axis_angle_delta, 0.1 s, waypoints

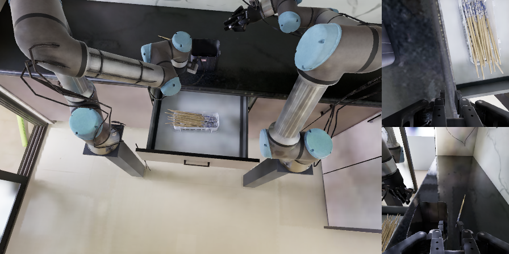R 554 -84 214, -4 82 -57, 100 5 0, 26. L 336 146 55, 7 15 -99, -98 21 -4, 20. Camera -304 28 1054, 36 1 -93, 9 -100 2

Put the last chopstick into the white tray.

right position: 0.0 0.0 0.1; rotation: -0.67 0.52 0.53 0.3; gripper: 2.6
left position: 0.9 0.5 0.6; rotation: -0.77 0.20 -0.61 0.6; gripper: 2.0
